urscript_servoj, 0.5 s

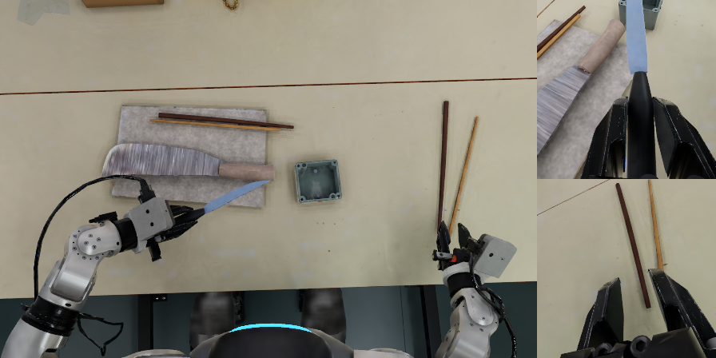R joints 22 -21 -46 -39 30 55 24, 199 -319 68, 85 -11 -52, -13 -99 -1, 26. L joints 6 77 4 -26 -46 20 -50, 220 137 94, 29 -77 -58, -93 -36 2, 20. Camera 148 4 850, 18 0 -98, -1 -100 0
servoj([0.3899, -0.3746, -0.8010, -0.6887, 0.5290, 0.9523, 0.4206]) # right
rq_move(173) # right
servoj([0.1099, 1.3364, 0.0664, -0.4522, -0.8040, 0.3438, -0.8659]) # left
rq_move(192) # left

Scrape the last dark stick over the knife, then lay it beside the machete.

servoj([0.4174, -0.3738, -0.7985, -0.6924, 0.5363, 0.9529, 0.4166]) # right
rq_move(171) # right
rq_move(255) # left
